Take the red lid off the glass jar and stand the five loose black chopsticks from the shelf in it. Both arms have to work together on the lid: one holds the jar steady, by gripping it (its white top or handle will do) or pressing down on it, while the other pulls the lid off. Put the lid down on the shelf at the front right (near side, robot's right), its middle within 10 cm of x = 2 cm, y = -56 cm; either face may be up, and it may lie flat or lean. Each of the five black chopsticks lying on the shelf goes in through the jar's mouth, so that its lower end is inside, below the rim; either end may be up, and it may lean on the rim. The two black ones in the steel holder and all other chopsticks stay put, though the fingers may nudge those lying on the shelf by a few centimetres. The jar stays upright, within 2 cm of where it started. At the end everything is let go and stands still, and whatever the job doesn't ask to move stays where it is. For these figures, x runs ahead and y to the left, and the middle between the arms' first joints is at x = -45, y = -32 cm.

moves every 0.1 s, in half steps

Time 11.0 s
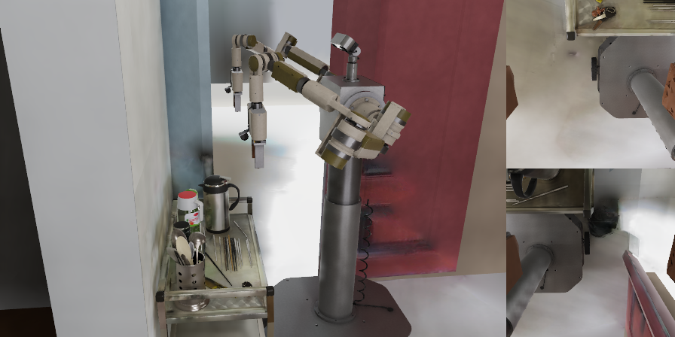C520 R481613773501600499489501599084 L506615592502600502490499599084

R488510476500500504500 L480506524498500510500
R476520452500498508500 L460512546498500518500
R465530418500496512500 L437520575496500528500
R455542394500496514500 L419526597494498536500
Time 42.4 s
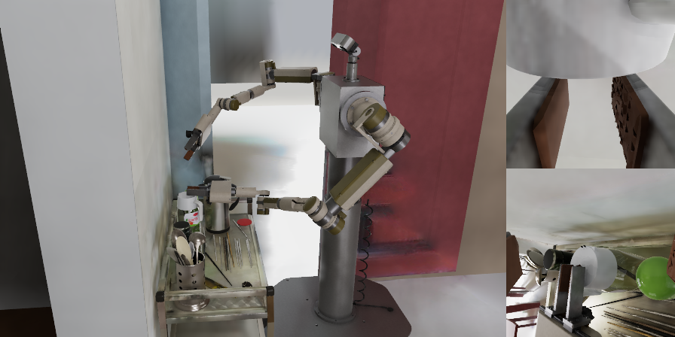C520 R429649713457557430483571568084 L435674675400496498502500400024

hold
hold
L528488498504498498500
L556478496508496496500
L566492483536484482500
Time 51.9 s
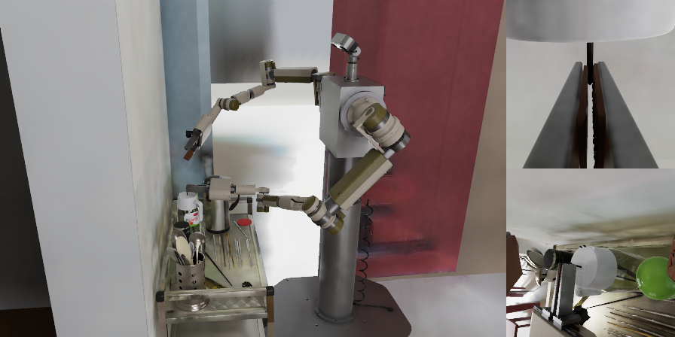C520 R429649713457557430483571568084 L435672675400496498502499400008

L502514500500500500523
L502508500500500500509
hold
hold
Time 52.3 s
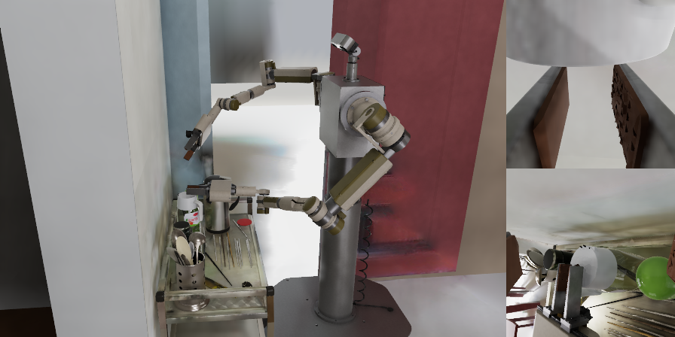C520 R429649713457557430483571568084 L435673675400496498502499400024

hold
hold
L526490498504498500500
L552478496506496498500
L558494479532480488500
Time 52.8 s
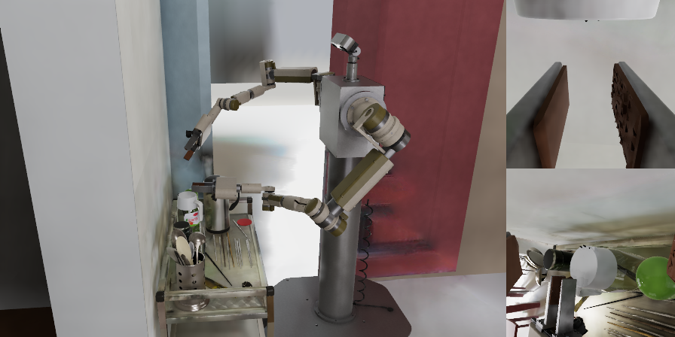C520 R429649713457557430483571568084 L441671673400498493507506400024

L556510458556466478500
L554532446558458469500
L553546436554454464500
L551562424546452458500
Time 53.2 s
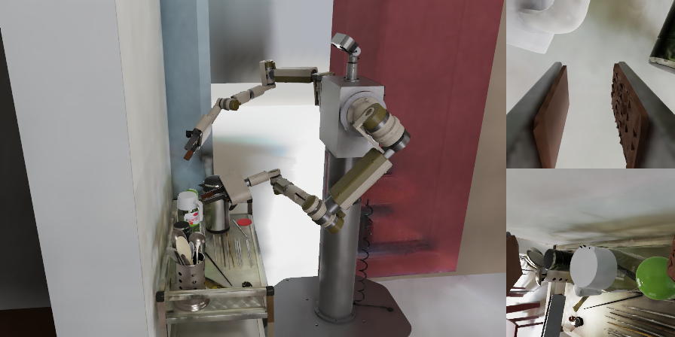C520 R429649713457557430483571568084 L454680660411530466544538419024

L551574416540454454500
L549582414540456456500
L547588412538456458500
L549592412538454460494
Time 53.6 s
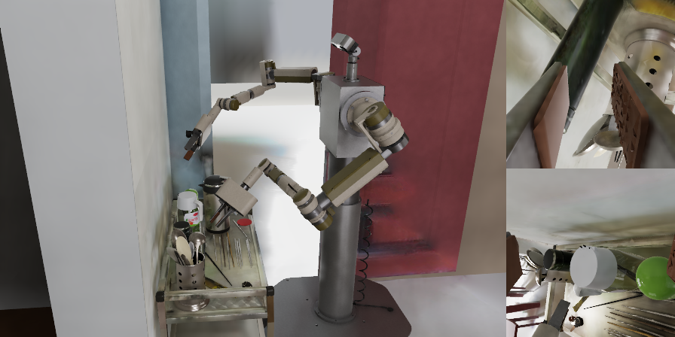C520 R429649713457557430483571568084 L465699642441568456579538453022

L551594410540450460494
L551586414538444462500
L549580416536438462500
L545574430536434468500
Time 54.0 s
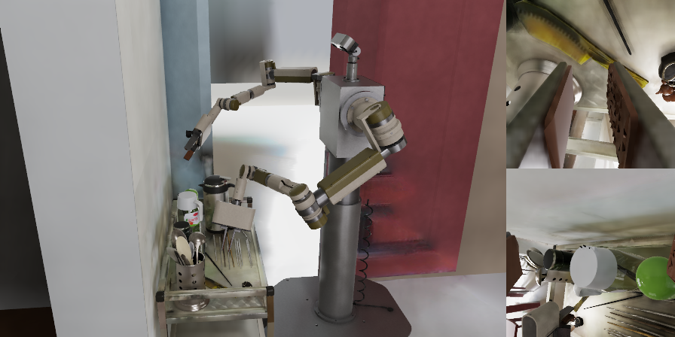C520 R429649713457557430483571568084 L475716628477590462597522494019

L541568436536432472500
L526570446532438478500
L514572450526442484500
L504568468514468492500
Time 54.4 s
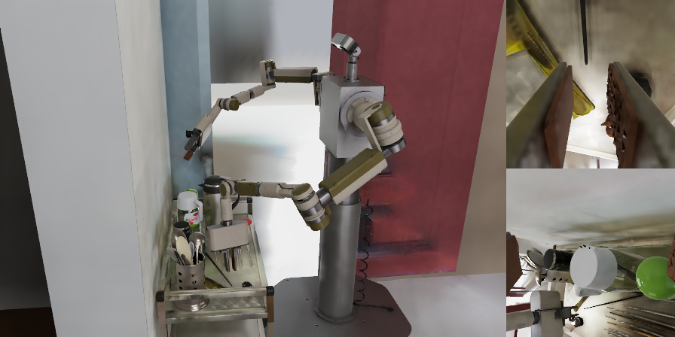C520 R429649713457557430483571568084 L481733616507598483590501544018

L496564478504492498500
L498546492
L502530498
L502514500
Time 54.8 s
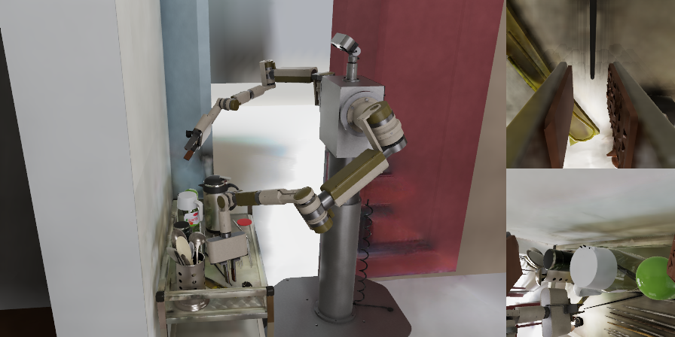C520 R429649713457557430483571568084 L481741614508598484589500546018

hold
hold
hold
L500506500500500500491
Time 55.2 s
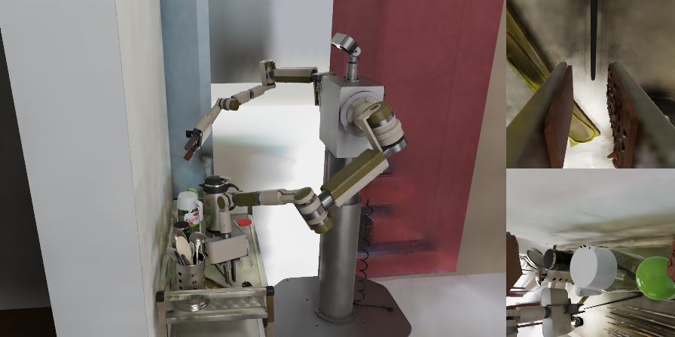C520 R429649713457557430483571568084 L481742614508598484589500546016

L500512500500502500491
L502514502
L502512500
L500510500
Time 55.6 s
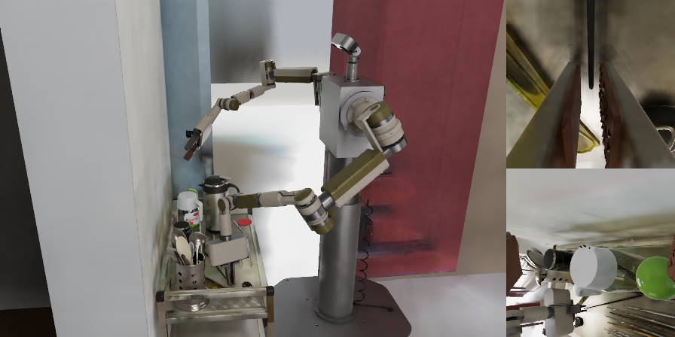C520 R429649713457557430483571568084 L481744614508598484589500545010

L500510500
L500504500500500500490
L500500500500500500490
hold
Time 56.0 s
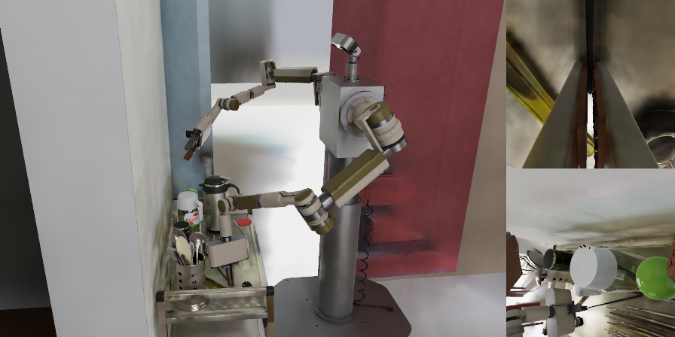C520 R429649713457557430483571568084 L481745614508598484589500545002

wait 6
L504476504498504500498
L510452508496506500498
L492416522486526508498
L472390532476548514498
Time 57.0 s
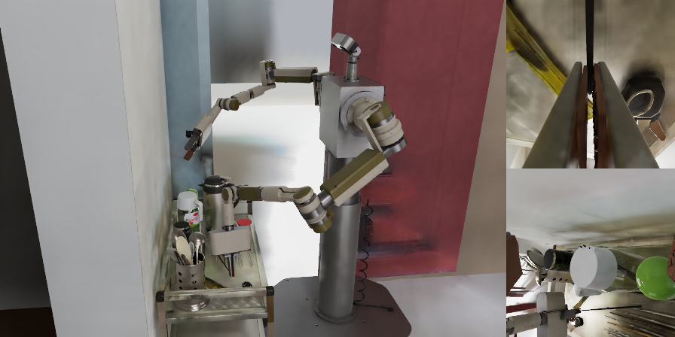C520 R429649713457557430483571568084 L481733616503597475595506532002

L456380546474554520498
L448378546474552522498
L444380549476548524498
L438382551480544526498
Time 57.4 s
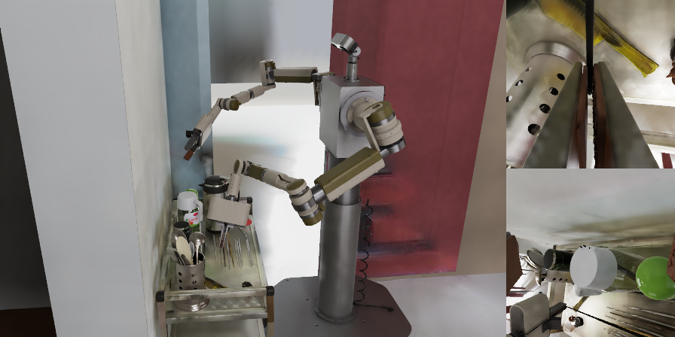C520 R429649713457557430483571568084 L470707625475589461597524493002

L438384553480542526498
L438384553480542526498
L439384557480540528498
L440384555480538528498
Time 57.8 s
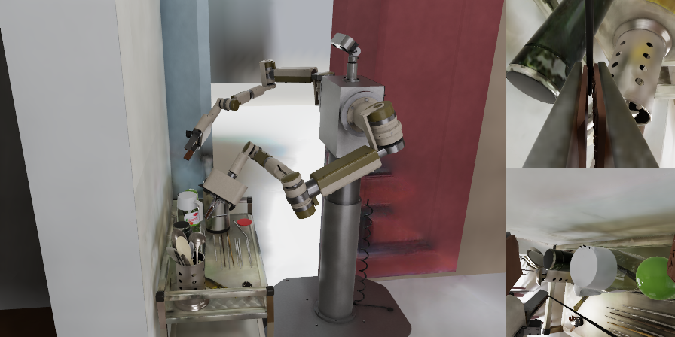C520 R429649713457557430483571568084 L456683636446574460583538459002

L443382557480538528498
L448380556478536528498
L451380558476534528498
L451380558476534530498
